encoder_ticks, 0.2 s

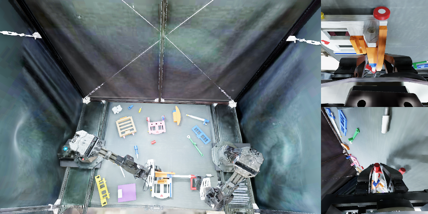R joints 60 15 34 -35 77 -106, -141 -242 53, 68 25 -69, -71 0 -70, 18. L joints -20 17 23 43 18 123, -132 -22 67, 0 -62 -78, 100 -1 0, 28. Camera -262 9 1215, 47 -1 -88, 2 -100 2
2731,2214,2432,1651,2928,846,18,1825,2241,2311,2532,2248,3447,28

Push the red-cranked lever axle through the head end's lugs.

2725,2217,2427,1647,2928,844,0,1825,2241,2311,2532,2248,3447,0
